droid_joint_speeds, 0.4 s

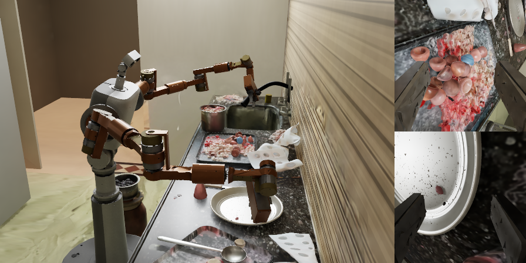R joints 0 26 24 -49 119 97 -10, 607 -536 97, -10 51 -85, 18 -83 -52, 40. L joints -13 29 -23 -60 -136 83 1, 628 442 212, 7 -79 -61, -33 -59 73, 38. Camera 539 -1711 817, -10 93 -34, 99 11 0

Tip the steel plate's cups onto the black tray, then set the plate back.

[0.03, 0.00, 0.00, 0.01, 0.00, 0.04, 0.01, 0.50, 0.00, 0.00, 0.00, 0.00, 0.00, 0.00, 0.00, 0.55]
